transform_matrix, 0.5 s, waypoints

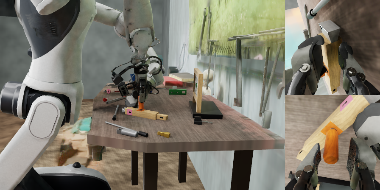R 312 -88 72, -1 0 -100, -13 99 0, 40. L 276 -37 23, -54 -69 -49, 30 39 -87, 19. Camera 214 -1083 336, 10 97 -24, 99 -11 0
right matrix: -0.992 -0.128 -0.009 0.312 -0.128 0.992 0.002 -0.088 0.009 0.003 -1.000 0.072; gripper: 0.040
left matrix: -0.789 0.302 -0.535 0.276 0.615 0.390 -0.686 -0.037 0.001 -0.870 -0.493 0.023; gripper: 0.019

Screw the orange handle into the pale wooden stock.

right matrix: -0.924 -0.382 -0.002 0.315 -0.382 0.924 -0.003 -0.087 0.003 -0.002 -1.000 0.074; gripper: 0.000
left matrix: -0.796 0.295 -0.529 0.276 0.606 0.399 -0.688 -0.035 0.008 -0.868 -0.497 0.021; gripper: 0.018
